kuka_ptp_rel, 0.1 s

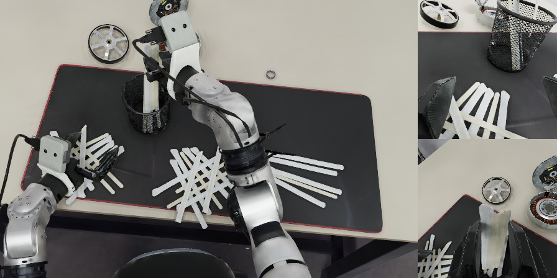R joints -69 -5 0 24 31 65 -4, 460 9 189, 77 47 -43, 43 -88 -18, 26. L joints -14 23 6 0 -23 33 -34, 364 128 64, 77 -58 -26, -54 -82 22, 82. Camera 0 1 861, 41 -9 -91, -10 -99 6

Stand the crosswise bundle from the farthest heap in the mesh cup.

R: PTP_REL {A1 2.32, A2 0.20, A3 1.02, A4 -0.74, A5 -0.47, A6 -1.56, A7 0.43}
R: GRIP(21.2)
